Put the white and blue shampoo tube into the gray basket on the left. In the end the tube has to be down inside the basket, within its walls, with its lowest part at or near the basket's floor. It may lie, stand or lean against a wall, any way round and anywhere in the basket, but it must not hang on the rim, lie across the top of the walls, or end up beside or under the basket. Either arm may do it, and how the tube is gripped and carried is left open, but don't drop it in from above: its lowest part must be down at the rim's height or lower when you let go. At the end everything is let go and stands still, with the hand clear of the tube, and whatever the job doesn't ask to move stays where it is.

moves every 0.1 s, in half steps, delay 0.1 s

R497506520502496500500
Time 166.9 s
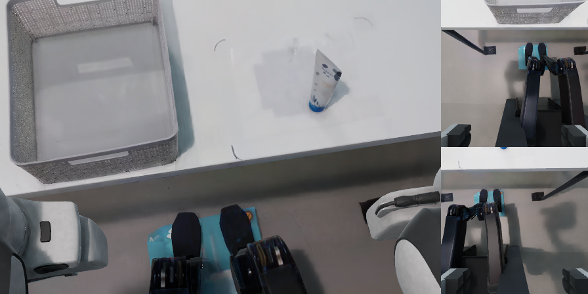C565 R568677304502600500599498514079e583591190 L445677289502600500599498514078e458591175

R493514541506490503500
R486530585509480506500
R480546620513472508500
R475560652512466510500
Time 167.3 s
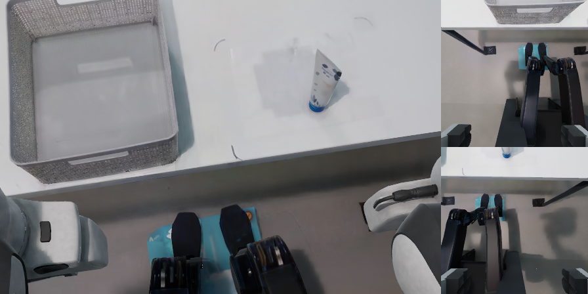C565 R567678310501600505598498519078e582590195 L445677289502600500599498514078e458591175

R471572674512464510500
R467580685512462510500
R466584691514460511500
R464586693514460511500
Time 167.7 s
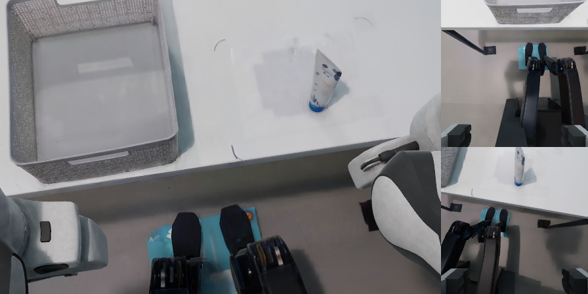C565 R564685331494599515593501536078e581585217 L445677289502600500599498514078e458591175

R464586693516458511500
R465586687517460509500
R464584679517462507500
R468578657515468507500
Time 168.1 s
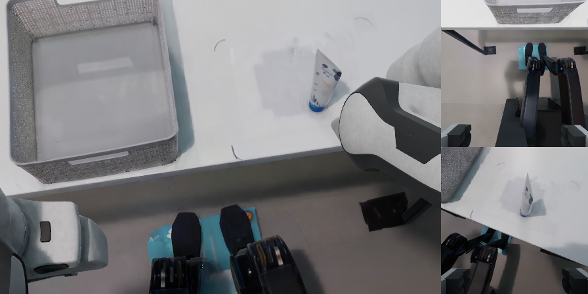C565 R559695356484596522584502553078e575588244 L445677289502600500599498514078e458591175

R469570639513472506500
R474558609510480504500
R482546586506488503500
R488530557504494503500
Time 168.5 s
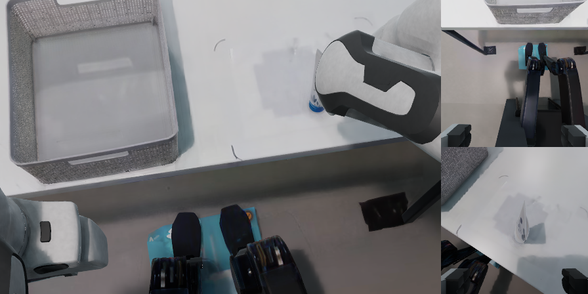C565 R555703372479595525577500563078e571595261 L445677289502600500599498514078e458591175

R492520535
R497512520
R498508512
R499508508
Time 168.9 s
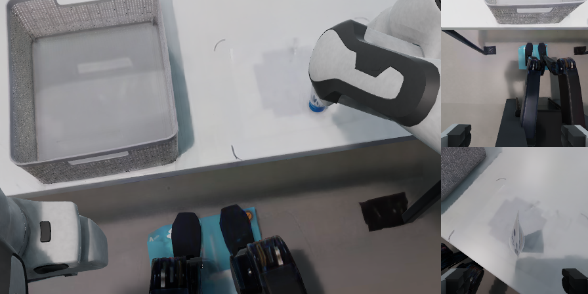C565 R554706378479594525576500565078e570598266 L445677289502600500599498514078e458591175

R499508508
R499510508
R499510506
R499510506
R497510506
R497510506
R497510506
R499510506
R499510506
R499508506
R499508506
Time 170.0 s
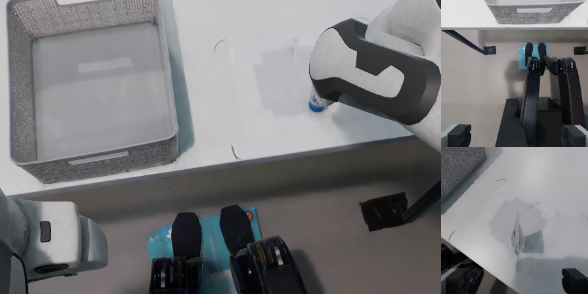C565 R554706378478594525576500565078e570598266 L445677289502600500599498514078e458591175

R499508506
R499508506
R491518517500502500500
R483528530
R473550542500506500494
R465566551500508500494
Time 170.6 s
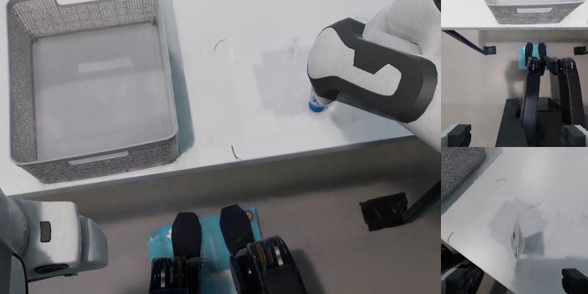C565 R553707380478594525576500566077e570600268 L445677289502600500599498514078e458591175

R463574549500508500489
R466572545500508500489
R474558536502506500489
R481542531502506500492
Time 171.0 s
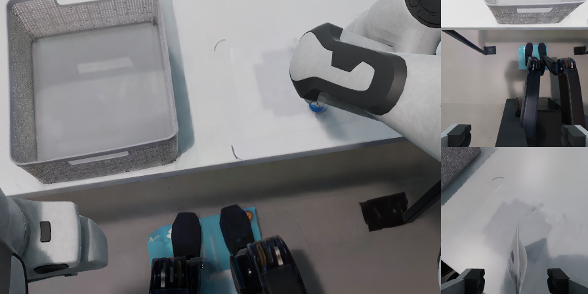C565 R549717385479594525576500564053e568606275 L445677289502600500599498514078e458591175

R486524522502506502494
R491510515502504502489
R492504511502504502489
R495500507500504500489
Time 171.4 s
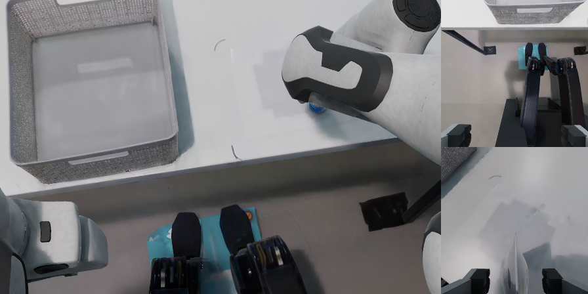C565 R547721387478594526577500564038e567609279 L445677289502600500599498514078e458591175

R495502505500504500489
R497502506500504500489
R497504504500504500489
R497504504500504500489
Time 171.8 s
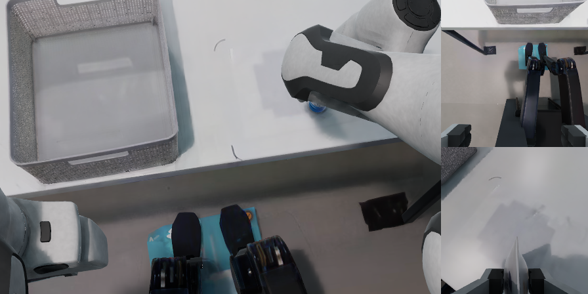C565 R547720387478594526577500564020e567609279 L445677289502600500599498514078e458591175

R497504504500504500494
R497504504500504500494
R493490503500504500494
R491474503500504500504
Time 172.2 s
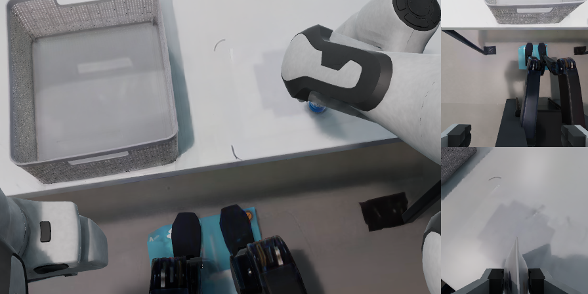C565 R547720388478594526577500564020e567609279 L445677289502600500599498514078e458591175

R478448500
R466424496
R445402489
R430388480
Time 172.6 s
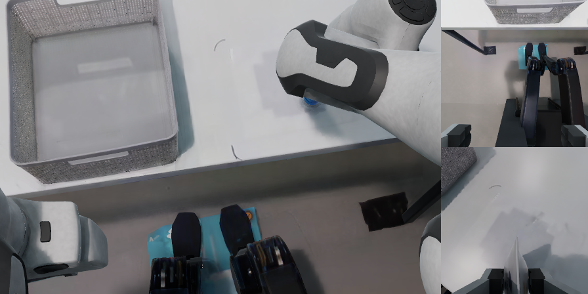C565 R543716389478593528578500562020e566608278 L445677289502600500599498514078e458591175

R433398477
R443416474494498497500
R471448477494498497500
R493472481493500495500
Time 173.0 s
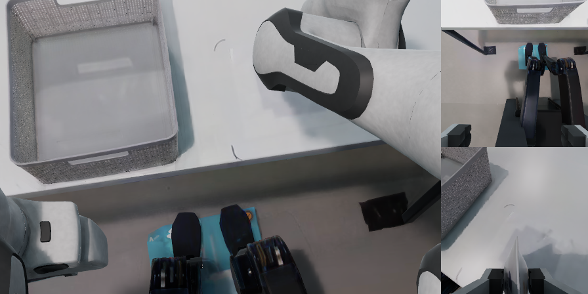C565 R532702389477593529578500563020e563604272 L445677289502600500599498514078e458591175

R509488485493500495500
R513492486493500495500
R510490488495500495500
R508490487494500497500
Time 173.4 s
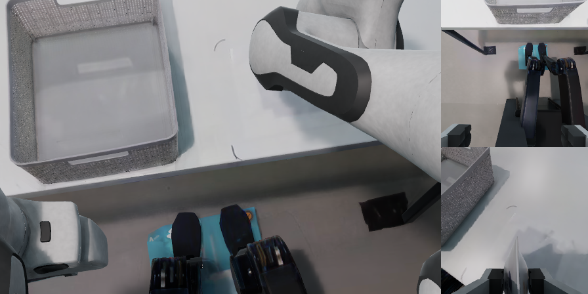C565 R531701388477593528578500563020e563603271 L445677289502600500599498514078e458591175

R506490487494500497500
R506490487
R506490487
R506490487
R506490487494500497500
R506488489
R504488490
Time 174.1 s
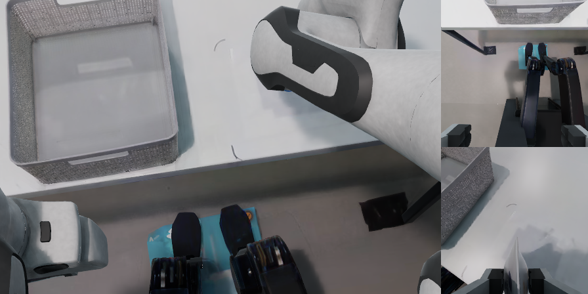C565 R532701388478594527578501562020e563603271 L445677289502600500599498514078e458591175

R501490492
R501494492
R501494492
R501494492
R501494492
R501494492
R501494494
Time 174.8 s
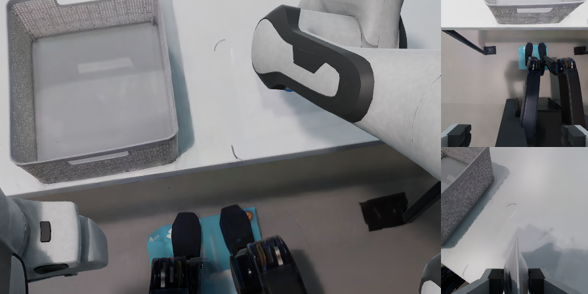C565 R532701387478594526578501562020e563603271 L445677289502600500599498514078e458591175

R501496494
R503498494
R503500496
R503502496
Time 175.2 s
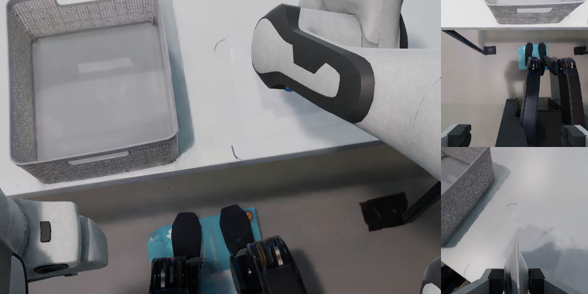C565 R532700387479594526578501562020e563602270 L445677289502600500599498514078e458591175

R503502496
R501502496
R501502496
R501502496
R501502496
R501502496
R501502496
R483488493
R465474492
R429450490
R401432487
R374422489
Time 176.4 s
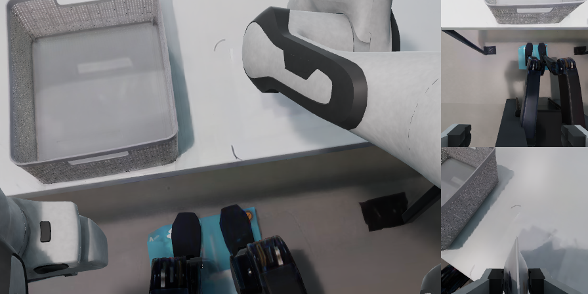C565 R526697385479594526578500562020e562601268 L445677289502600500599498514078e458591175

R357418492
R349428495
R346440497
R344458500
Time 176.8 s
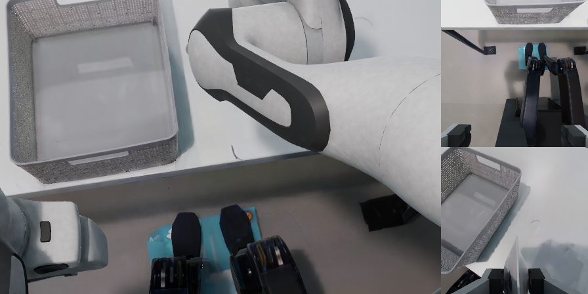C565 R505685381479594526578501563020e557600264 L445677289502600500599498514078e458591175

R339474506
R334502511
R329526514
R333562517
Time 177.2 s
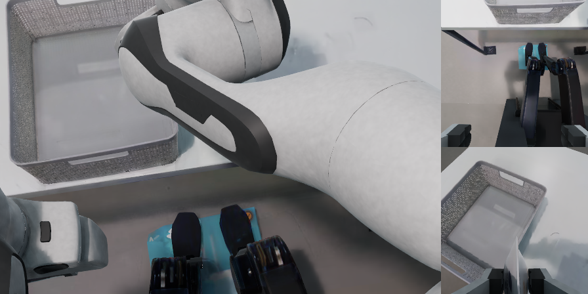C565 R482678377479594526578501563020e550603264 L445677289502600500599498514078e458591175

R339588518
R363620522
R382640525
R412644530
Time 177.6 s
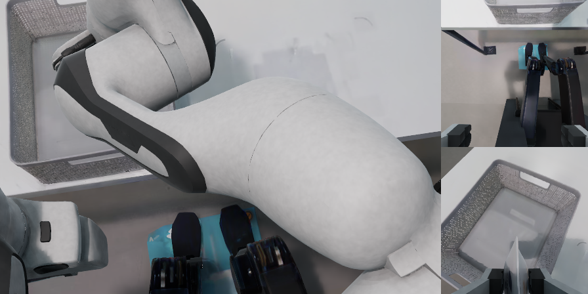C565 R461689374480595524578500563020e539612269 L445677289502600500599498514078e458591175

R434640534506500503500
R452622533507500505500
R464604531507500505500
R471576528505500507500
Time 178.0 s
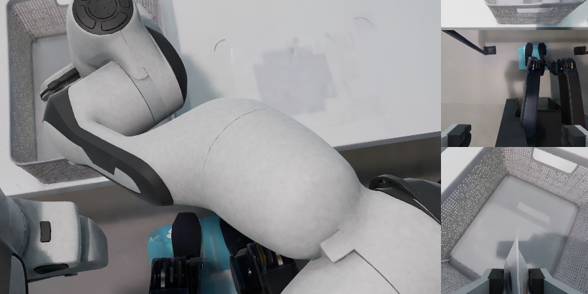C565 R454709375482595524578499562020e532624274 L445677289502600500599498514078e458591175

R474558524505500507500
R476538522505500507500
R478530521505500507500
R480522521505500507528
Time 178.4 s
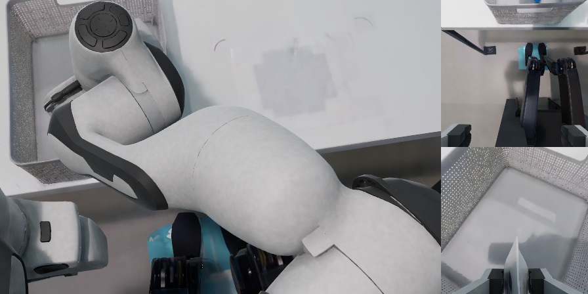C565 R453717375482595524578499562020e530629276 L445677289502600500599498514078e458591175

R481516519505500507528
R483514519505500507520
R483514517505500507500
R483516517505500507500
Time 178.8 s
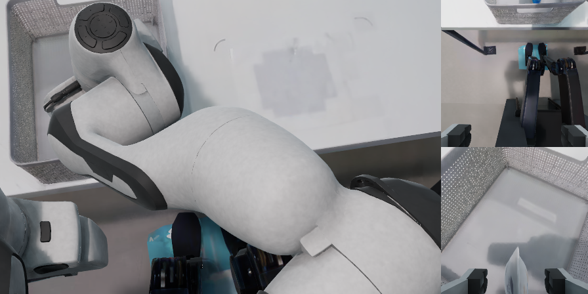C565 R452717376482595525578499562049e530629276 L445677289502600500599498514078e458591175

R483516517503500507500
R485516518503500507500
R485516516503500507500
R485518516503500507500
R485504516503500507514
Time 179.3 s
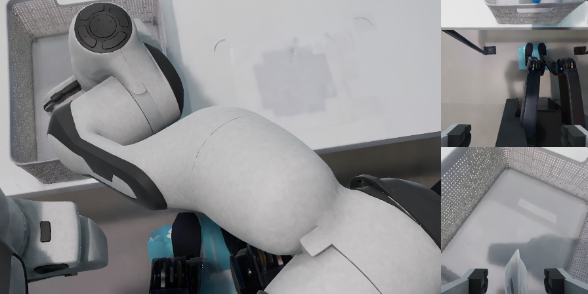C565 R452717376482595525578499562048e530629276 L445677289502600500599498514078e458591175

R485488516503500507514
R490460509503500507526
R496434501503500507516
R511408486501500504510
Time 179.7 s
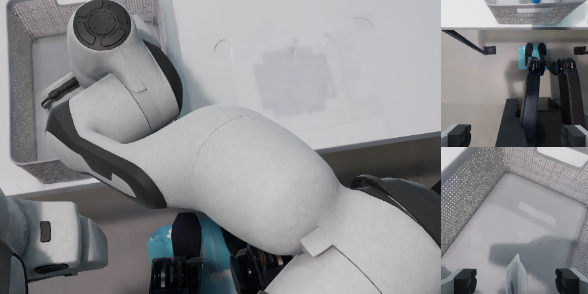C565 R451714377481595526578499562073e530628275 L445677289502600500599498514078e458591175

R523394469
R531406459
R536424453
R527458460
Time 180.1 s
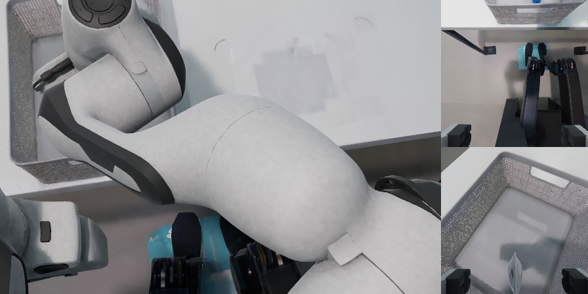C565 R453699376479594528578499562078e534620272 L445677289502600500599498514078e458591175

R519488471
R512506480
R506514487
R502514490
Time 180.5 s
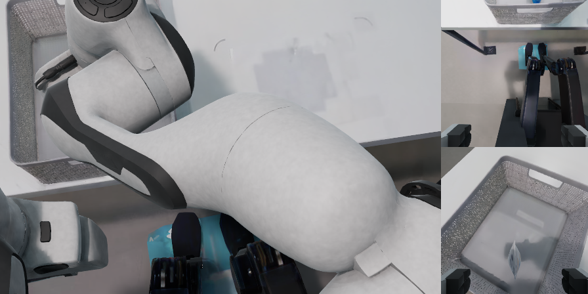C565 R456694372480594527578499562078e536615269 L445677289502600500599498514078e458591175

R499508494
R499506494
R499504496
R499504496
R499504496
R499504496
R499504496
R499504496
R499504496
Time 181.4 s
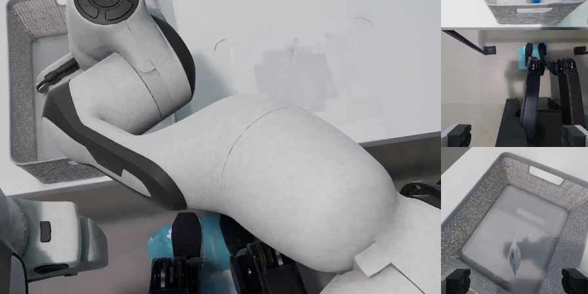C565 R456695372480594526578499562078e536614269 L445677289502600500599498514078e458591175

hold
hold
hold
R501500504
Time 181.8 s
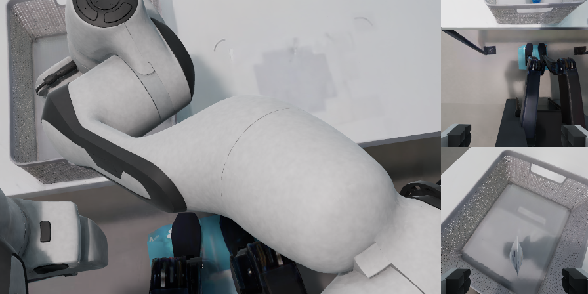C565 R456696371480595526578500562078e536614269 L445677289502600500599498514078e458591175

R499500504
hold
hold
hold
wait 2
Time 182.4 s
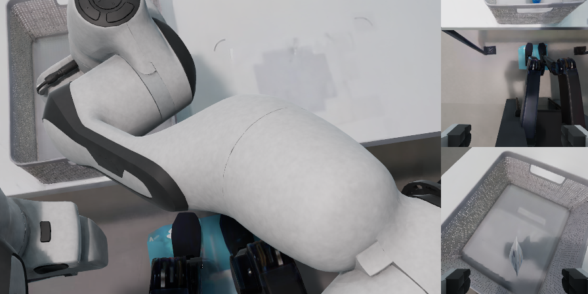C565 R456695371479594526578500562078e537614269 L445677289502600500599498514078e458591175

hold
hold
hold
hold
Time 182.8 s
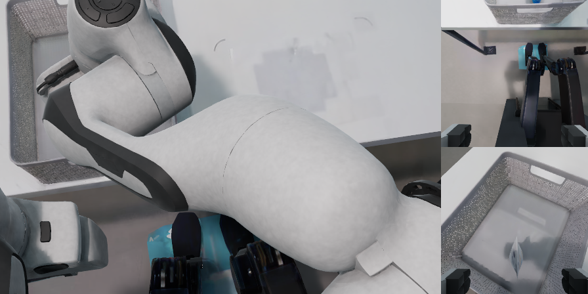C565 R456695371479594526578500562078e537614269 L445677289502600500599498514078e458591175

hold
hold
hold
hold
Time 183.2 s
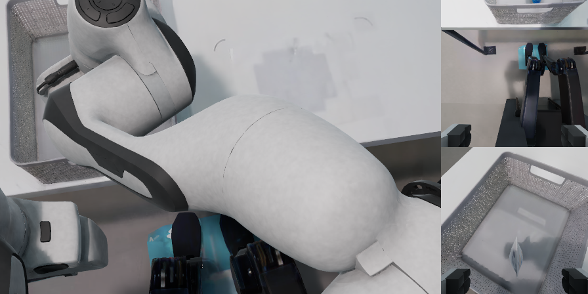C565 R456695371479594526578500562078e537614269 L445677289502600500599498514078e458591175

hold
hold
hold
hold
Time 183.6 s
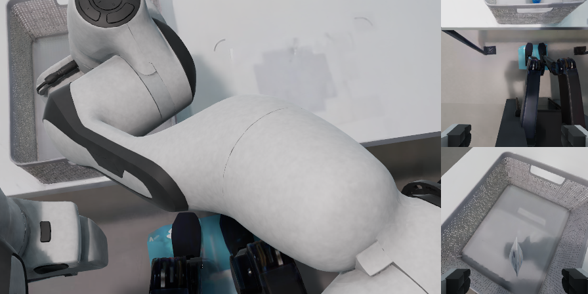C565 R456695371479594526578500562078e537614269 L445677289502600500599498514078e458591175

done
